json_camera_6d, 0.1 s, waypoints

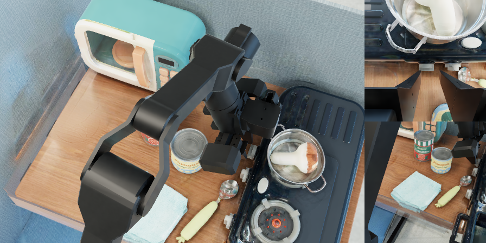R 113 47 895, 36 60 72, -37 80 -48, 29. Camera 850, 0 -48 -88
{"arm": {"position": [0.113, 0.047, 0.895], "rotation": [0.855, 0.096, -0.509, -0.373, 0.796, -0.477], "gripper": 0.029}}

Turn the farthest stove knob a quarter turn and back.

{"arm": {"position": [0.113, 0.053, 0.902], "rotation": [0.854, 0.100, -0.511, -0.379, 0.791, -0.480], "gripper": 0.031}}
